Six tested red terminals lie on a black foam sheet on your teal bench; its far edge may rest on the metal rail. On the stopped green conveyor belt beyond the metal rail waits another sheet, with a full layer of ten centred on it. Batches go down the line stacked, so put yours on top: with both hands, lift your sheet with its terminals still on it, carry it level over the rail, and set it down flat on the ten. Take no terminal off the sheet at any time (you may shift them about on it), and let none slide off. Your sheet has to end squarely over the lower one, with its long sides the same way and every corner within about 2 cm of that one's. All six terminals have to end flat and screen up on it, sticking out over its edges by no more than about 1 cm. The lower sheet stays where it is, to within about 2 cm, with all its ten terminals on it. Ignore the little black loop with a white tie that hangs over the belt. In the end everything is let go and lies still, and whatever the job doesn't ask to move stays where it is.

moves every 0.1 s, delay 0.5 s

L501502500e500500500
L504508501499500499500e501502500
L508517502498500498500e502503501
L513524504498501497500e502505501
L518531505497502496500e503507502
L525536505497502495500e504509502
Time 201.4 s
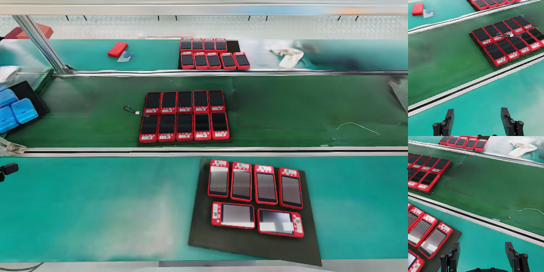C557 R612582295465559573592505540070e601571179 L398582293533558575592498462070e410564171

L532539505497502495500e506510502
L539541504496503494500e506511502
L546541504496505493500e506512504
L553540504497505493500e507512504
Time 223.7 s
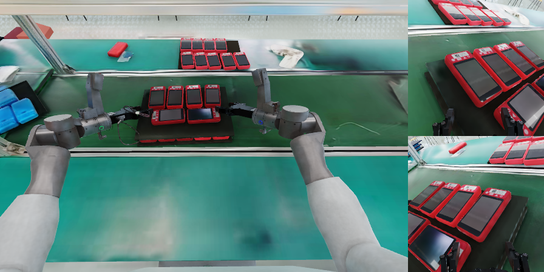C557 R517626372433542561574534558071e575602252 L444626368560542568580465451071e414599241

R476494490500494504500e500500501 L524495495500506496500
R476494489500494504500 L524495495500506496500
R477494489500494504500 L524495494500505496500
R477494489499495504500 L524495494501505496500
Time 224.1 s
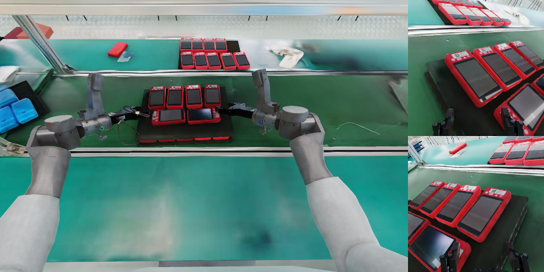C557 R517627372432542561574534558071e575602252 L444627368560541568580465451071e415599241

R477494489499495504500 L524495494501505496500
R477494489500495504500 L524495494501505496500
R477494490500495504500 L524495494500505496500
R477494490500495504500 L524495494500505496500
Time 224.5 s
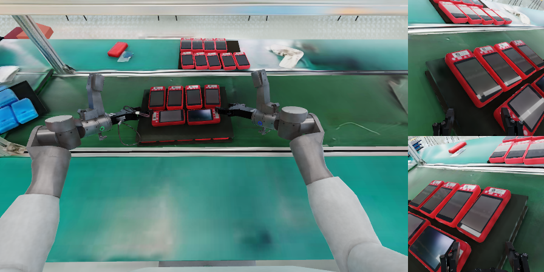C557 R517627372433542561574534558071e576602252 L444627368560542568580465451071e414599241

R477494490499495504500 L524495494500505496500
R477494490499495504500 L524495494500505496500
R477493490500495504500 L524495494500505496500
R477494490500495504500 L524495494500505496500
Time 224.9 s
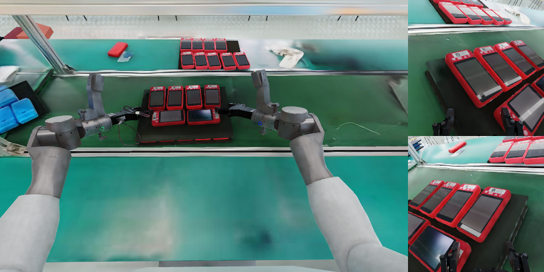C557 R517627372433542561574534558071e576602252 L444627368560542568580465451071e414599241

R477494490500495504500 L524495495501505496500
R482495492500496503500 L518496496501504496500
R487496494500498502500 L512497497501503497500
R487497494 L512497497500503497500
R492498496500498501500 L507498498500502498500
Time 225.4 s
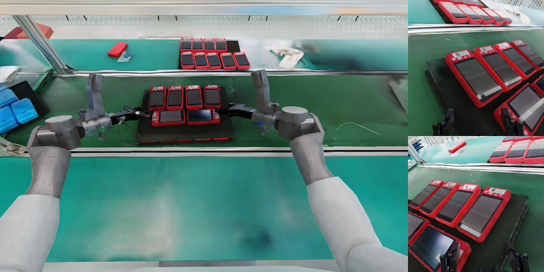C557 R517627372433542561574534558071e576602252 L444627367560542568580465451071e414599241

R498498498500499501500 L502499499500501499500
R500499499 L501499499
R502493498 L498494498
R505489498 L495489498
R514476497 L487476495
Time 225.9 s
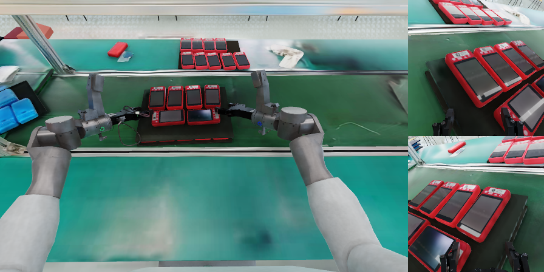C557 R517627372433542561574534558071e576602252 L444628368560541568580465451071e414599241

R524468495 L479466492
R528461492 L475461487
R528461487 L475462483
R523468487 L480469483
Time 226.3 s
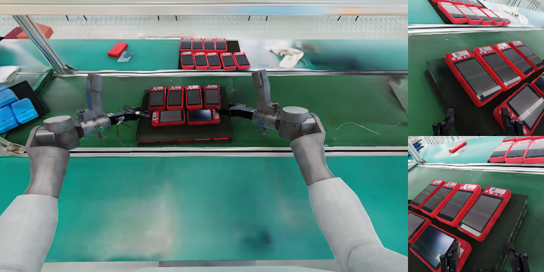C557 R517626371432542560573535559071e577602252 L444627367561541568579464450071e413598240

R519474489 L485475485
R510486493 L493487491
R505495499 L497495497
hold
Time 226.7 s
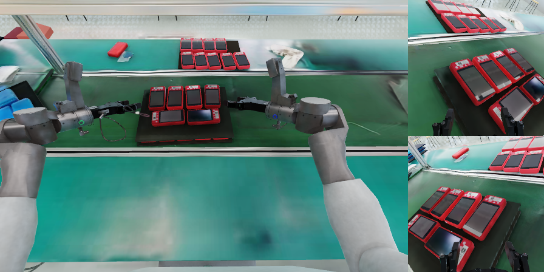C557 R525614368432542560573535559071e581601250 L436614363562541568579464450071e408596238

hold
hold
hold
hold
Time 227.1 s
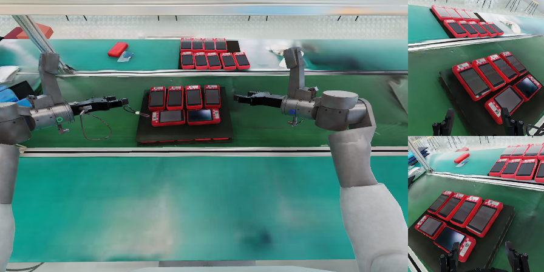C557 R530605364432541560573535559071e585601248 L431605359561541568579465450071e404594235

hold
hold
hold
hold
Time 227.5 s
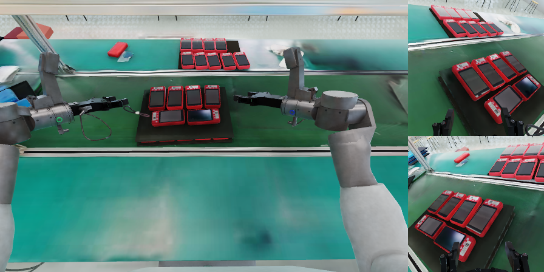C557 R530605364432542560573535559071e585601248 L431605359561541568579464450071e404594235

hold
hold
hold
hold
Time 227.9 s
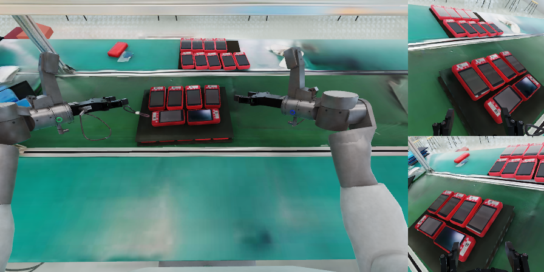C557 R531605364432541560573535559071e586601248 L431605359561541568579464450071e404594235

hold
hold
hold
hold
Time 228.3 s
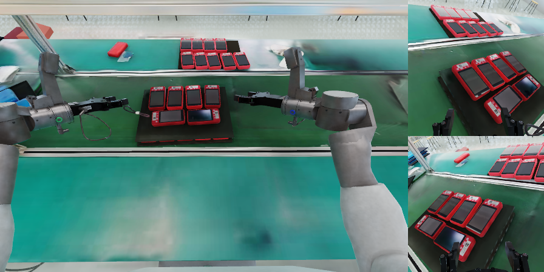C557 R531605364432541560573535559071e586601248 L431605359561541568579464450071e404594235

done
